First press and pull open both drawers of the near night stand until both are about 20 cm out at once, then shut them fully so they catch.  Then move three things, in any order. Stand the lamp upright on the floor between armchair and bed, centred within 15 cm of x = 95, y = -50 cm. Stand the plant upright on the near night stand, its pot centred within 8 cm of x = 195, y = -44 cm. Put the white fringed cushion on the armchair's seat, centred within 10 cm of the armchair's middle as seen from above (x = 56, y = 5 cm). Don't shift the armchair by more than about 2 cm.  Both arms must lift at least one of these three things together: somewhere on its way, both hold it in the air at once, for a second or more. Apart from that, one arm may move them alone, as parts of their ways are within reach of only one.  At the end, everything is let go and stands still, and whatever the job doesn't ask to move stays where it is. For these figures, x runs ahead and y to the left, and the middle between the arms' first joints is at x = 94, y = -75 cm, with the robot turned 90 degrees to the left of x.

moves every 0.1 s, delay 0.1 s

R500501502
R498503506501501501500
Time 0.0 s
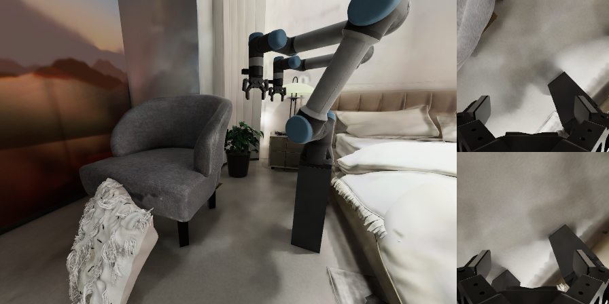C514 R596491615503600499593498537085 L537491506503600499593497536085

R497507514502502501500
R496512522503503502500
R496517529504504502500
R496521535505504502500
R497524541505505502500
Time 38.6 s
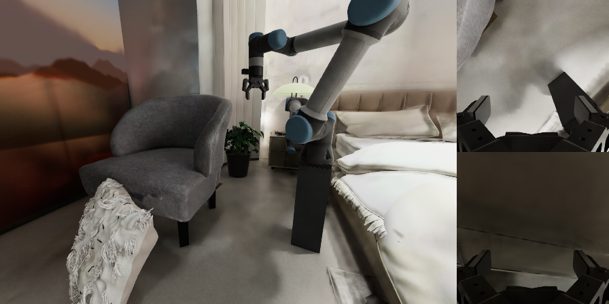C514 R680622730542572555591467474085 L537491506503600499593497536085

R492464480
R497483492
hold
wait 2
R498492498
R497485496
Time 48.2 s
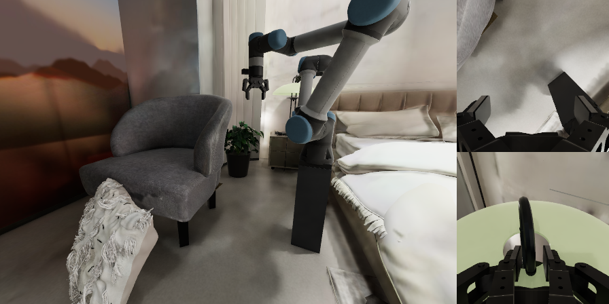C514 R690434781476550583596500528018 L537491506503600499593497536085

R498500500500500500489
R498500500500500500488
R498500500500500500488
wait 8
R499498500
R499496500
R499491500
R499485500
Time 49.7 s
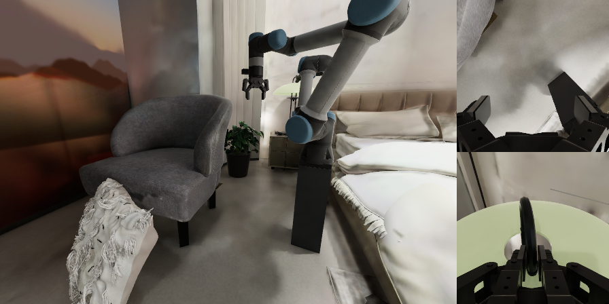C514 R690434781476551583596501528012 L537491506503600499593497536085

R498476498
R497469495
R495461491
R493454487
R488449479503503499490
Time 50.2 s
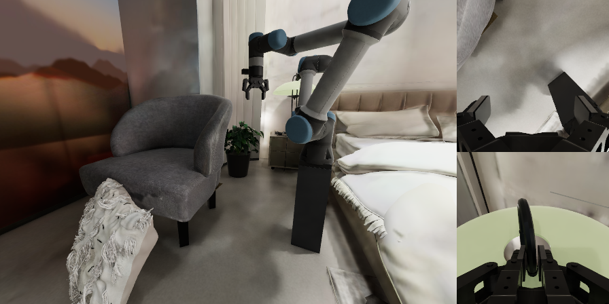C514 R690427780476552582596502527012 L537491506503600499593497536085

R483448473503505499490
R476449464503509498490
R472450460503511498490
R469452455503514499490
R469452455503514499490
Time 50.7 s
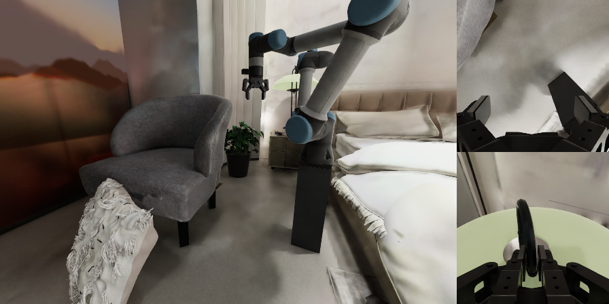C514 R682412769486553584599501515012 L537491506503600499593497536085

R469452454503513499490
R470452454503513499490
R470453454503513499490
R470454454503514499490
R470454454503514499490
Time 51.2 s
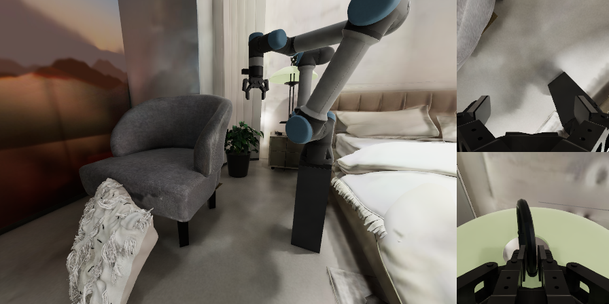C514 R670398753503553585600501496012 L537491506503600499593497536085

R470453453504514500490
R471452453504513500490
R471452452504513500490
R482463467503509499490
R492475481503504499490
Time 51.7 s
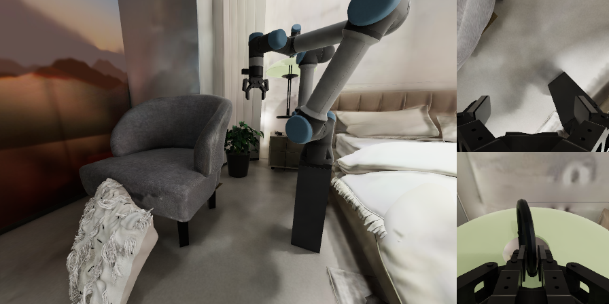C514 R656382734523552582596500473012 L537491506503600499593497536085

R500485493503500500490
R500487494503500500490
R500487493503500500490
R501487493503500500490
R501487494503500500490
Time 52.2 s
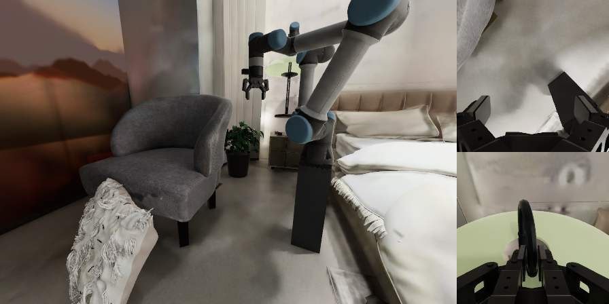C514 R654381732524552582596499472012 L537491506503600499593497536085

R501487494503500500490
R501487494503501500490
R501488494503500500490
R501488494503500500490
R494489491503499500490
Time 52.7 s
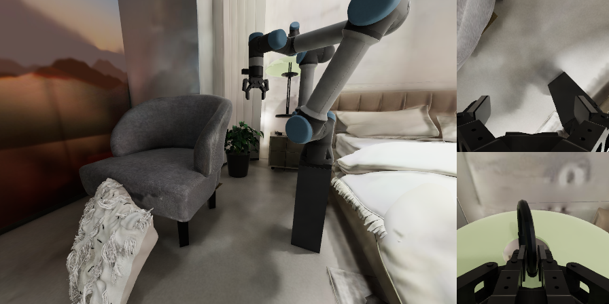C514 R654381732524552582596500472012 L537491506503600499593497536085

R476489481503497500490
R450491466503492500490
R425494448503488500490
R409498430503484500490
R402501412503482501490
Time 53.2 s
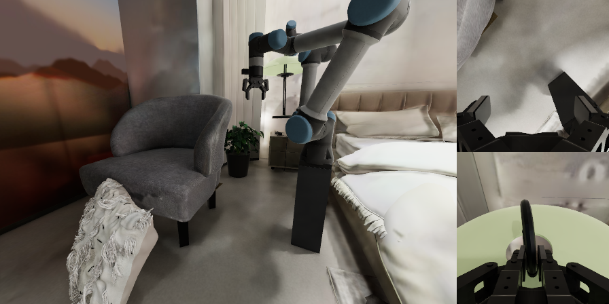C514 R635382721516553584598499482012 L537491506503600499593497536085

R404505397503479501490
R412508385503478501490
R425512379503477501490
R440514377503477502490
R456516381503478502490
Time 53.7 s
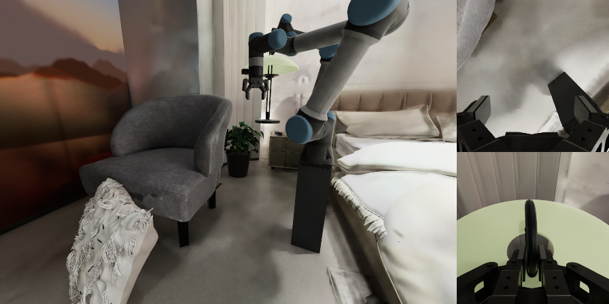C514 R593391675487553584599499516012 L537491506503600499593497536085

R472516389503480502490
R485515403503483502490
R495513421502485502490
R500508441502489502490
R503502464502493502490
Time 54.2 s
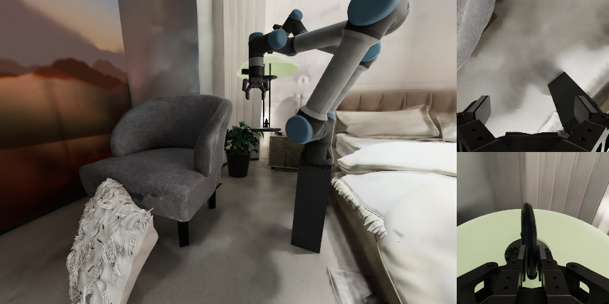C514 R580402631463552577590499544012 L537491506503600499593497536085

R504496483502497502490
R505493496502500503490
R504491499502501503490
R503492499
R503491499
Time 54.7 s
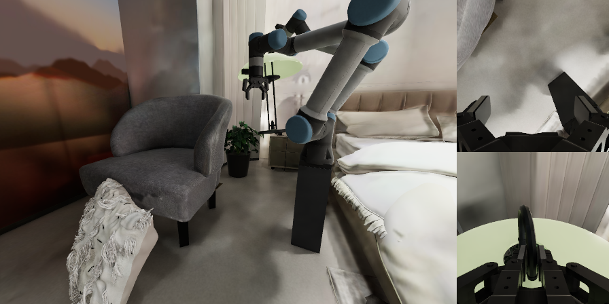C514 R580403625460552576588499547012 L537491506503600499593497536085

R503492499
R503492499
R503491499
R503491499
R503491499
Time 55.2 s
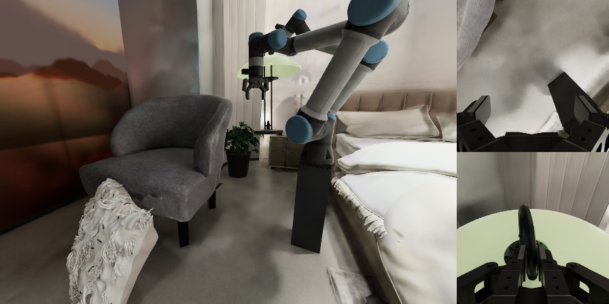C514 R580403625460551576588499547012 L537491506503600499593497536085

R500497499500500502490
R491515498499501502490
R478541496497503501490
R466569491495505501490
R461590482494506500490
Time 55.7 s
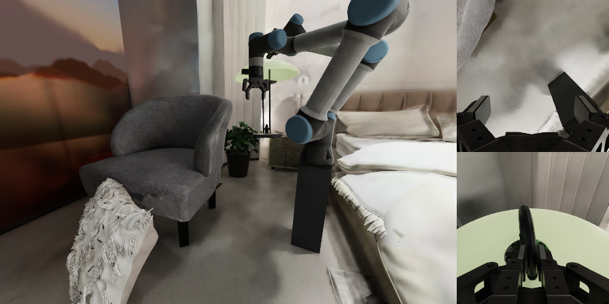C514 R575414624462554575589500546012 L537491506503600499593497536085

R463607471495506500490
R472617460497507500490
R485621452500507500490
R500618447502506501490
R515609448504504501490
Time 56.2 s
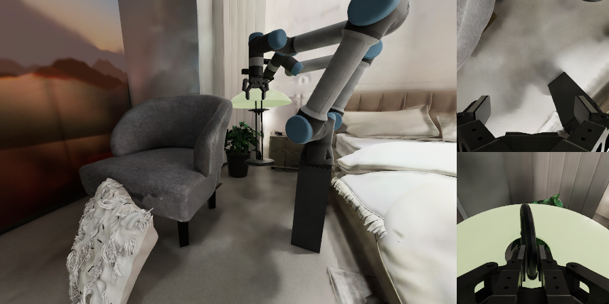C514 R562467608471560575593500537012 L537491506503600499593497536085

R527594452506503503490
R534577460507502503490
R535559469507501504490
R530540479506501504490
R519521488504501504490
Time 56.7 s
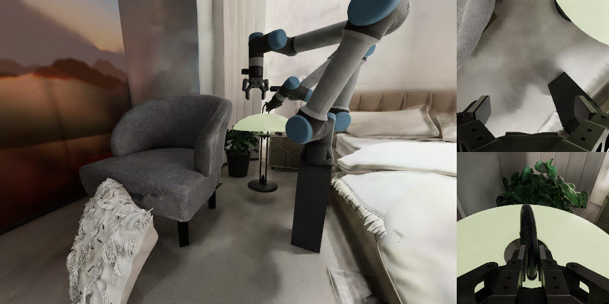C514 R574507589472553580594498534012 L537491506503600499593497536085

R508505496503501503490
R501497500
R499494501
R499494501
R499494501
